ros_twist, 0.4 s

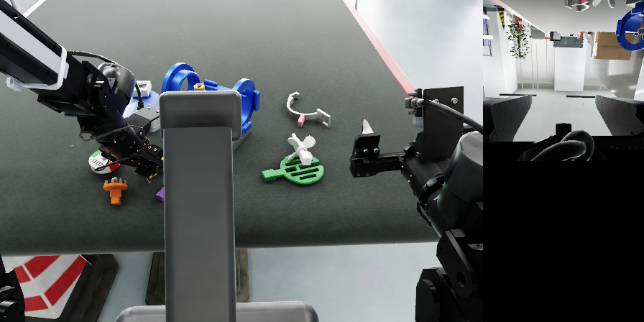R 245 -244 207, 100 3 -3, -3 100 -4, 85. L 375 159 23, 36 -17 -92, 53 85 5, 38. Camera -163 -18 507, 75 -2 -66, -3 -100 -1

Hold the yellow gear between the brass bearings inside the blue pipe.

right_twist: {linear: {x: 0.000, y: 0.000, z: 0.000}, angular: {x: 0.00, y: 0.00, z: 0.00}}
right_gripper: {position: 0.085}
left_twist: {linear: {x: -0.004, y: -0.001, z: -0.003}, angular: {x: -0.01, y: 0.01, z: -0.02}}
left_gripper: {position: 0.049}
